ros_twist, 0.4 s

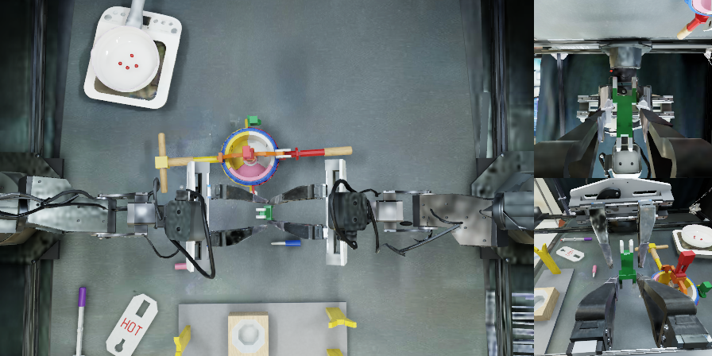R -8 -7 159, 0 97 -26, 100 0 -1, 21. L -9 15 178, 0 -96 -28, 100 0 1, 31. Camera 0 7 849, 7 0 -100, 0 -100 0

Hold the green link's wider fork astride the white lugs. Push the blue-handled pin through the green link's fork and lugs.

right_twist: {linear: {x: 0.000, y: 0.000, z: 0.000}, angular: {x: 0.00, y: 0.00, z: 0.00}}
right_gripper: {position: 0.011}
left_twist: {linear: {x: 0.000, y: -0.001, z: 0.001}, angular: {x: 0.00, y: 0.00, z: 0.00}}
left_gripper: {position: 0.032}
